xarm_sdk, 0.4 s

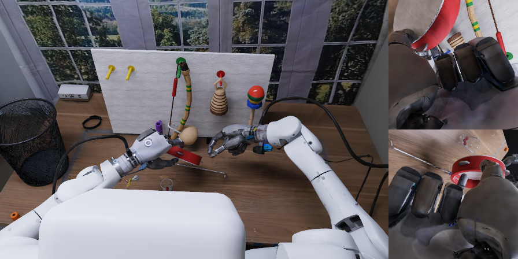R 506 -94 185, -46 71 -53, -83 -14 54, 30, tips -45 -148 227, -41 -186 226, -17 -149 123, 4 -150 118, 19 -160 112. L 491 17 204, 52 -43 -74, 67 -34 66, 30, tips -68 140 224, -70 183 225, -34 144 125, -13 145 122, 3 153 114. Camera -144 -37 954, 71 0 -71, 0 -100 0
right.set_servo_cartesian([505.7, -93.8, 184.8, 134.8, 40.8, -113.9])
right.set_gripper_position(270)
right.move_thumb(-45.4, -148.4, 226.7)
right.move_index(-41.3, -185.6, 226.0)
right.move_middle(-16.7, -148.7, 122.8)
right.move_ring(3.8, -149.8, 117.8)
right.move_little(18.8, -159.9, 111.7)
left.set_servo_cartesian([491.2, 16.8, 203.5, 138.1, 6.1, 57.5])
left.set_gripper_position(274)
left.move_thumb(-68.3, 140.4, 223.8)
left.move_index(-70.1, 183.3, 224.7)
left.move_middle(-34.5, 144.2, 124.5)
left.move_ring(-12.6, 144.6, 121.8)
left.move_little(3.3, 152.6, 113.5)

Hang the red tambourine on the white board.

right.set_servo_cartesian([505.8, -93.9, 184.8, 134.7, 40.8, -113.9])
right.set_gripper_position(295)
left.set_servo_cartesian([527.8, 98.0, 277.7, 150.9, 9.0, 67.9])
left.set_gripper_position(0)
left.move_thumb(-68.3, 140.0, 223.8)
left.move_index(-70.0, 182.9, 224.7)
